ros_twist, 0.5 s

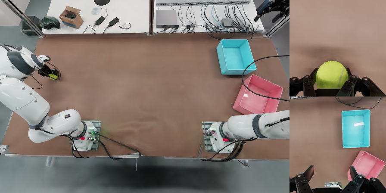R 529 -585 528, 0 1 -100, -8 -100 -1, 85. L 474 886 31, -1 0 -100, 19 -98 -1, 67. Camera -70 29 1035, 33 2 -94, 1 -100 -2

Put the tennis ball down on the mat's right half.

right_twist: {linear: {x: 0.000, y: 0.000, z: 0.000}, angular: {x: 0.00, y: 0.00, z: 0.00}}
right_gripper: {position: 0.085}
left_twist: {linear: {x: -0.006, y: -0.132, z: 0.065}, angular: {x: -0.01, y: -0.01, z: -0.11}}
left_gripper: {position: 0.027}
